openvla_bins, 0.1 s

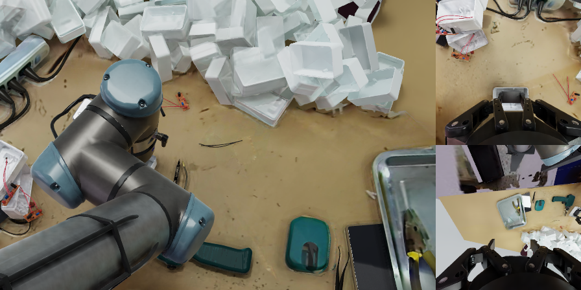R 391 59 523, 9 1 100, -98 -20 9, 88. L -153 44 949, -15 38 91, 43 -81 40, 46. Camera 897, 0 -45 -89

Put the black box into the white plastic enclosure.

128 128 128 128 128 128 255 128 128 128 128 128 128 17
